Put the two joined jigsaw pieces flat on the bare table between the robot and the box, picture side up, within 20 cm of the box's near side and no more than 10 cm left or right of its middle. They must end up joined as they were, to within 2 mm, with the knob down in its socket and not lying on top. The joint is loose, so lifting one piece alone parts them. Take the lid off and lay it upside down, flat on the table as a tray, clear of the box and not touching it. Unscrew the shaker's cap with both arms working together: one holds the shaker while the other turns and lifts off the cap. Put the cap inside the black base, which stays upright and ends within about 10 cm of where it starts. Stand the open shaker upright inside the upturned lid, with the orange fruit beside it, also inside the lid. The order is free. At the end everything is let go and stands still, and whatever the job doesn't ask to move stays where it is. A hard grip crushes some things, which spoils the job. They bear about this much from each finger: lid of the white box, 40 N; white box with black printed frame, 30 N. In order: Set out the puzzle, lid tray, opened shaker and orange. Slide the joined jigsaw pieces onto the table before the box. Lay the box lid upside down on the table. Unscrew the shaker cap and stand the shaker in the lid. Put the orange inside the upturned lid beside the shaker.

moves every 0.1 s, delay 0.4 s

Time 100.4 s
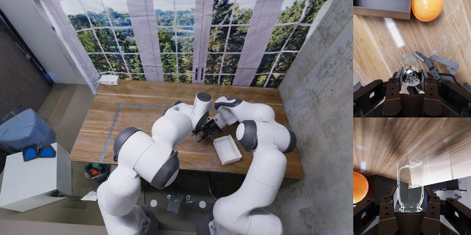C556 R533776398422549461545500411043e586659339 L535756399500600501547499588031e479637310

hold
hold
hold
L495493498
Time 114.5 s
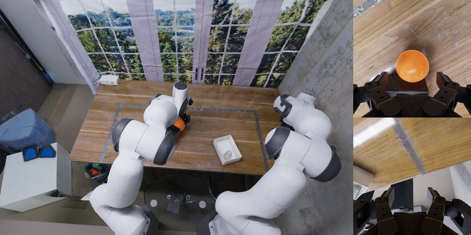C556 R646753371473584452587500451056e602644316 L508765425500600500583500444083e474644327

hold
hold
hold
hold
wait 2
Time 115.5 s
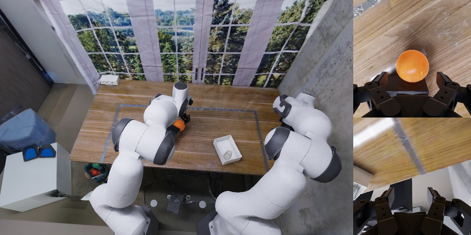C556 R646753371475584453588499452056e601643316 L508765425500600500583500444083e474644327

L501516499
L501524499
L501531500
L502534502
L502534503
L502530504
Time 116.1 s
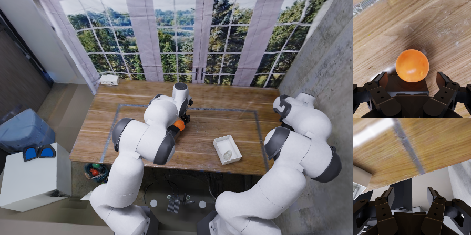C556 R646753370475584452588499452056e601643316 L508767424500600500583500444083e475645327

L503525504
L503519505502499498500
L504515505502499498500
L505510505502499497500
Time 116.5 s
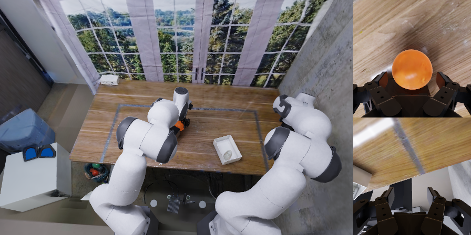C556 R646753370475584452588499452056e601643316 L507776423498600499582501443083e477649330

L505506505502499497500
L505503506502499497500
L504502506502499498500
L504502506502499498460
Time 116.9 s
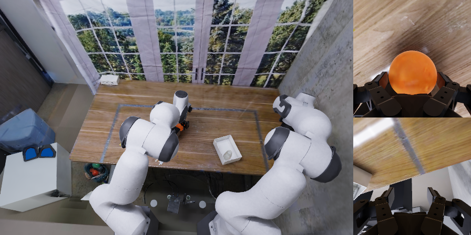C556 R646753370475584452588499452056e601643316 L507782423497600499582501443083e478651332

L504502505502499498460
L504503504502499498460
L504504503501499498460
L503504503501499498460
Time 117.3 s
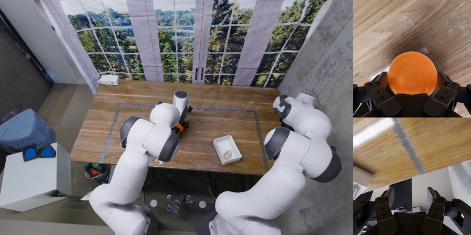C556 R646753370475584452588499452056e601643316 L507782423498600499582501443081e478652333

L503504503501499498460
L503504503501499498460
L503504503
L503504503
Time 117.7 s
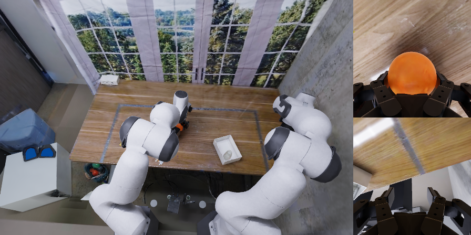C556 R646753370475584452588499452056e601643316 L507782424498600499582501443071e478652333

L503504503
L503504503
L503494502
L502483501
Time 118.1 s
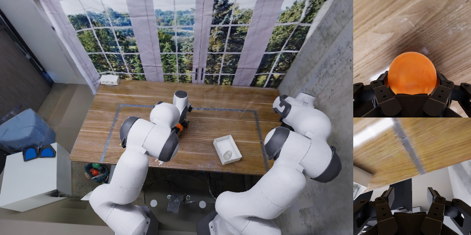C556 R646753370475584452588499452056e601643316 L507782424499600499583501444071e478652333

L506470499
L509457495
L519453486500498500490
L527453479499497501490
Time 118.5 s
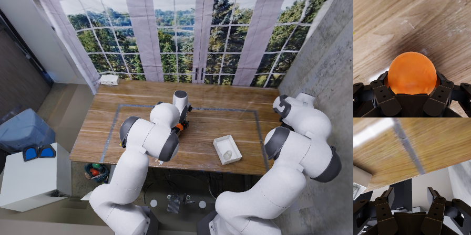C556 R646753371475584452588499452056e601643316 L508782424500600500583500444071e478651333

L522463478499497502490
L524470475499497503490
L525475474499496503490
L528476473499495504490
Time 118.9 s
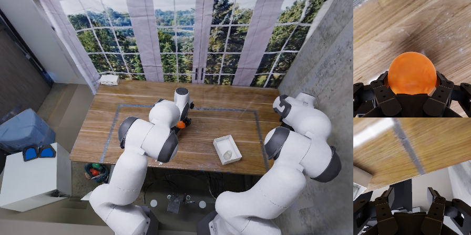C556 R646753371475584452588499452056e601643316 L512774425502600501583499444071e477649331

L519479478499496504490
L521478478499496503490
L523478478499495503490
L528477476499495503490
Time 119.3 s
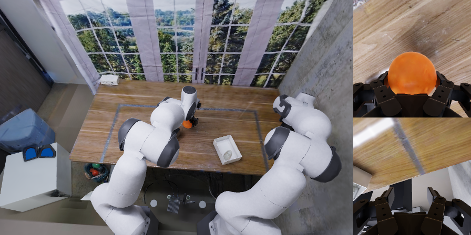C556 R646753371475584452588499452056e601643316 L523768420503600501584498445071e479646326

L521479479499496503490
L524480478500496503490
L525480477500496504490
L530480475500495504490
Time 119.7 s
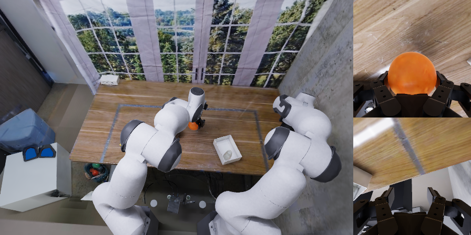C556 R646753371475584452588499452056e601643316 L532765415503600501585498447071e481645323

L522482480500496504490
L524482480500496503490
L525483480500495503490
L529483478500495503490
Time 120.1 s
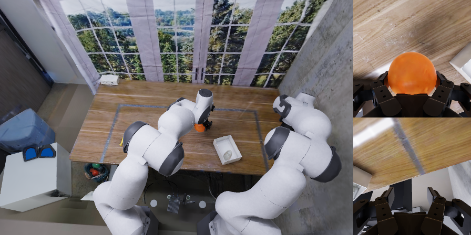C556 R646753371475584452588499452056e601643316 L542762410503600501586498449071e483645321

L521486483500496504490
L524488482500496504490
L527490483500495504490
L533491482500495504490
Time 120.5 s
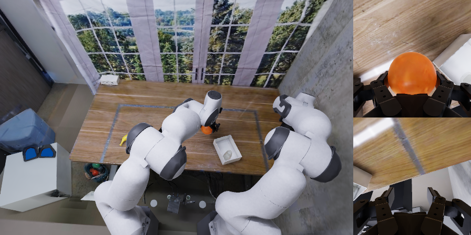C556 R646753371475584452588499452056e601643316 L552759404503600500587497451071e485645318

L536493481500495504490
L535494482501495504490
L529495485501495505490
L518495491501496505490
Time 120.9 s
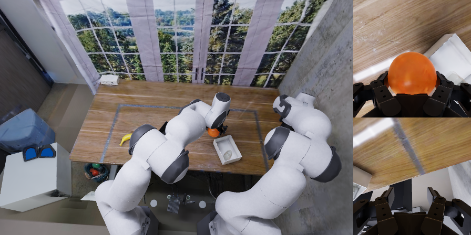C556 R646753371475584452588499452056e601643316 L562757398504600500588497453071e488646316

L513495494501496504490
L510494496501497504490
L509494496501497504490
L508493495501497504490
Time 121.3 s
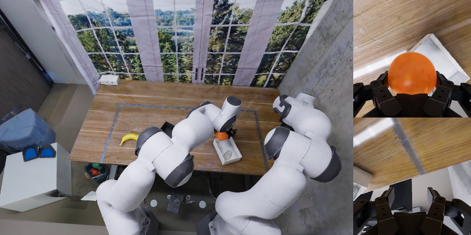C556 R646753371475584452588499452056e601643316 L573757392503600499590497456071e492648315

L507493495501497504490
L506494495501497504490
L505494495502497504490
L505494496502497504490
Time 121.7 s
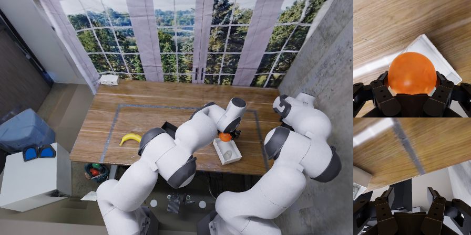C556 R646753371475584452588499452056e601643316 L577757390503600499590497457071e494650315

L504494496502497504490
L501493498501497504490
L498493499501498504490
L496493500501498504490
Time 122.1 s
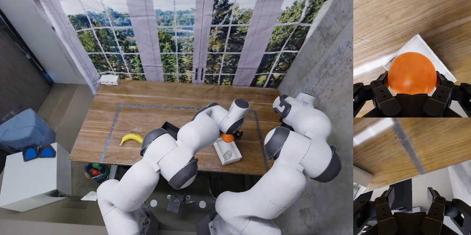C556 R646753371475584452588499452056e601643316 L581757389503600499590497457071e496652315

L496493500501498504490
L496493500501498504490
L496493500501498504490
L495493500502498504490
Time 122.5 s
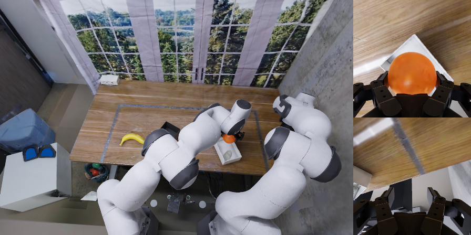C556 R646753371475584452588499452056e601643316 L583757388503600499591497458071e497652315

L495493500502498504490
L495493500502498504490
L495493500501498503490
L495493500501498503490
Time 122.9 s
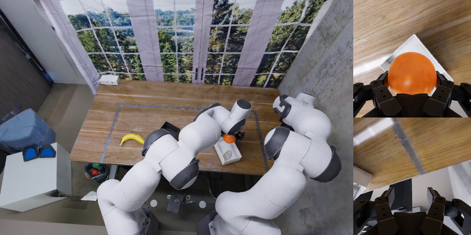C556 R646753371475584452588499452056e601643316 L583757388503600499591497458071e497652315

L495493500501498503490
L495493500501498503490
L495501497501497503490
L495510495501496503490
L496522492501497503490
L496532490501497502490
L497539492502498501490
L498540495
L498538497
L498535498
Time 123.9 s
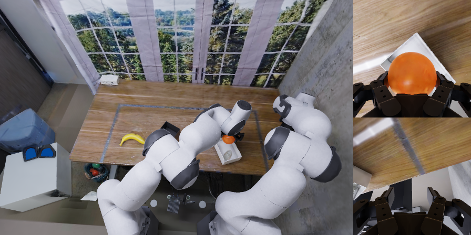C556 R646753371475584452588499452056e601643316 L582760387501600499592499460071e498654315

L499527499
L500521499
L501515499
L501512499
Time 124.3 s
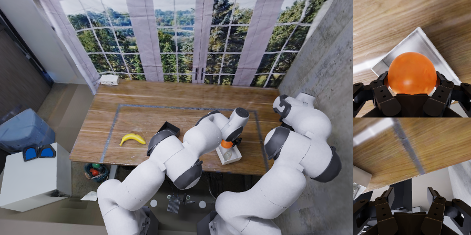C556 R646753371475584452588499452056e601643316 L581773386499600499592500461071e501657316

L501510499
L501510499
L501507499
L501506499
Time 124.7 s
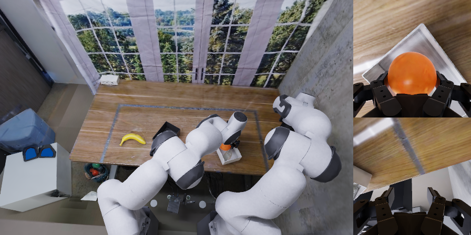C556 R646753371475584452588499452056e601643316 L581780386499600500592501461071e503661317

L501506499
L501506499
L501505499500499499514
L500503498500499499509
L500503498500499499509
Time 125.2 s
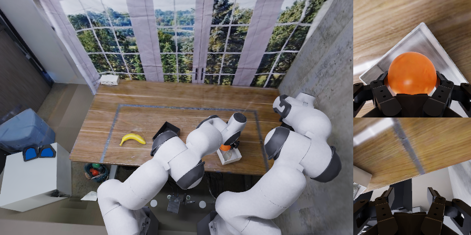C556 R646753371475584452588499452056e601643316 L581781386499600500592501461071e503661318

L499502498
L499491498
L499481499
L499471499
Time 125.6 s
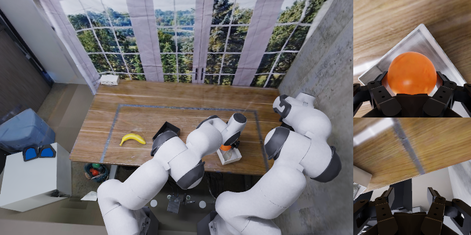C556 R646753371475584452588499452056e601643316 L581782386499600501592501461079e503662318

L499462498
L497449497
L495439496
L493432496
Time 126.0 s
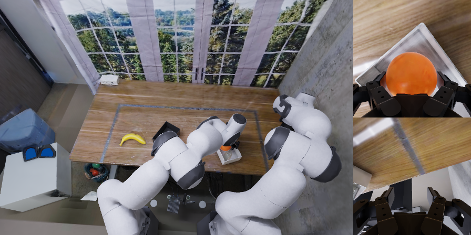C556 R646753371475584452588499452056e601643316 L582782386500600501592501461080e503662318

L491430497
L490437497
L490445497500500503500
L490458497500500504500
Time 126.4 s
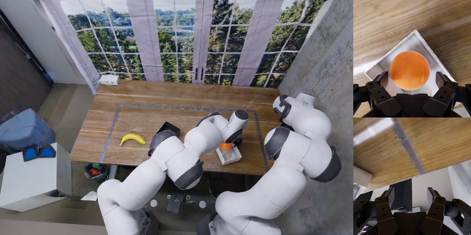C556 R646753371475584452588499452056e601643316 L584771386502600501592499462080e501657316

L491467497500500504500
L491478498500500503500
L492485498500500503500
L491489498500500503500
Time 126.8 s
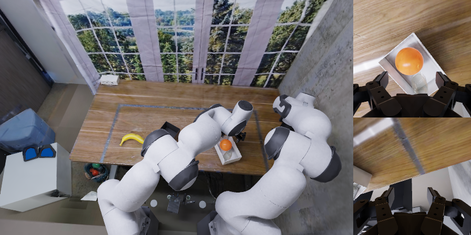C556 R646753371475584452588499452056e601643316 L584755386503600500592497462080e496651314

L491490498500500503500
L492490498500500503500
L492490498500500503500
L492490498500500503500
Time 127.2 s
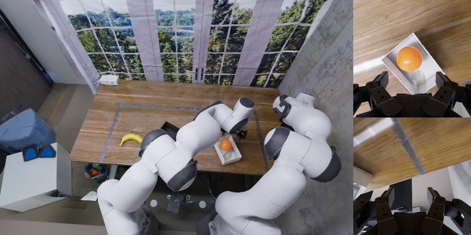C556 R646753371475584452588499452056e601643316 L583751386503600500592498462080e495649313

L492490498500500503500
L492490498500500503500
L493490498
L495492499
L497495498
L498498499
L499500499
hold
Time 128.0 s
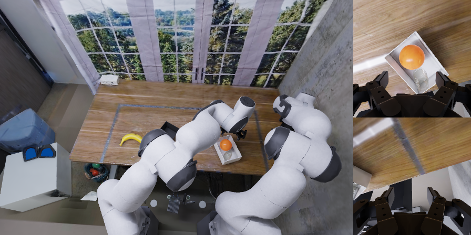C556 R646753371475584452588499452056e601643316 L582749386501600500592499462080e494649313

hold
hold
hold
hold
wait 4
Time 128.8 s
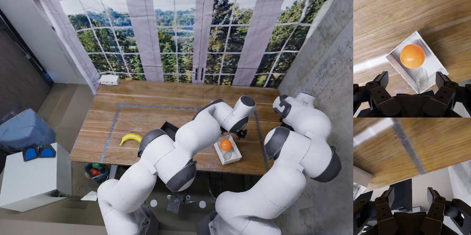C556 R646753371475584452588499452056e601643316 L582748386500600500592500462080e494648312

hold
hold
hold
hold
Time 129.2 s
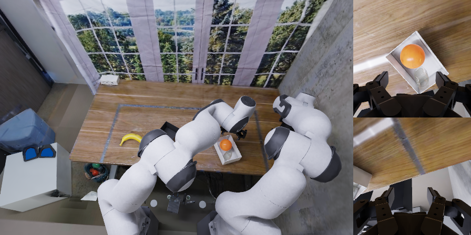C556 R646753371475584452588499452056e601643316 L582748385500600500592500462080e494648312

hold
hold
hold
hold
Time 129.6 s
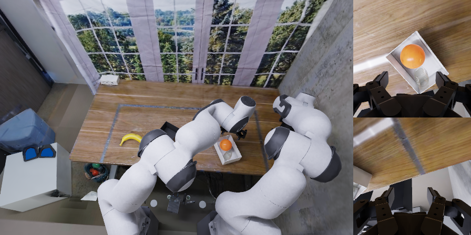C556 R646753371475584452588499452056e601643316 L582748386500600500592500462080e494648312

done
